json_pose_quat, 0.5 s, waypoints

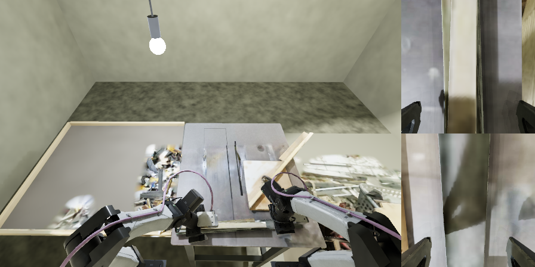R 171 -262 33, -1 -18 -98, -100 -6 2, 64. L 152 55 36, 0 -53 -85, -100 -4 2, 82. Camera -84 65 869, 68 1 -73, 1 -100 -1
{"right": {"position": [0.171, -0.262, 0.033], "rotation": [0.070, 0.725, -0.682, 0.060], "gripper": 0.064}, "left": {"position": [0.152, 0.055, 0.036], "rotation": [0.199, 0.696, -0.663, 0.191], "gripper": 0.082}}

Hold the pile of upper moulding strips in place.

{"right": {"position": [0.173, -0.263, 0.019], "rotation": [0.066, 0.725, -0.683, 0.063]}, "left": {"position": [0.156, 0.047, 0.017], "rotation": [0.190, 0.697, -0.663, 0.198]}}
